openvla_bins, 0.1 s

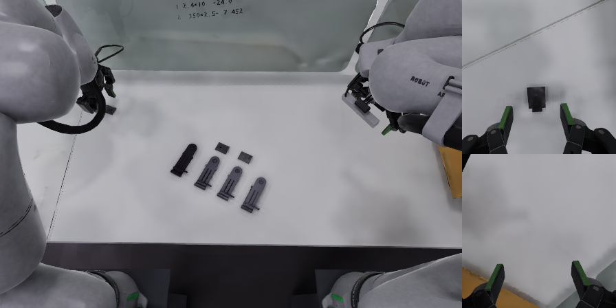R 318 -82 715, 1 43 90, -63 -70 34, 90. L -394 -159 977, 1 43 90, 38 -84 39, 68. Camera 849, -1 -43 -90

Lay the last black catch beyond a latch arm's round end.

128 128 128 128 128 128 255 128 128 128 128 128 128 184
